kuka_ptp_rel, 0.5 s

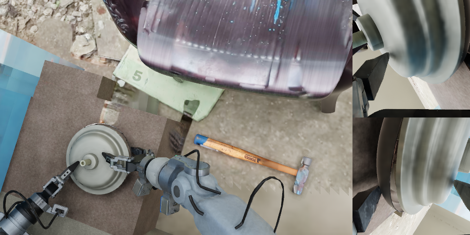R joints -52 82 -34 57 -106 10 13, 303 239 56, 28 85 -44, -19 50 84, 88. L joints 86 -43 -2 -56 85 -5 -50, 262 359 54, 72 -53 -45, -15 52 -84, 85. Camera 304 -200 1071, 9 26 -96, 2 -97 -26

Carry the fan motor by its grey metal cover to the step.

R: PTP_REL {A1 0.98, A2 0.57, A3 -1.77, A4 -2.53, A5 1.39, A6 -1.43, A7 1.28}
R: GRIP(64.7)
L: PTP_REL {A1 -1.50, A2 -1.10, A3 0.68, A4 2.45, A5 0.72, A6 -0.13, A7 -1.00}
L: GRIP(65.4)
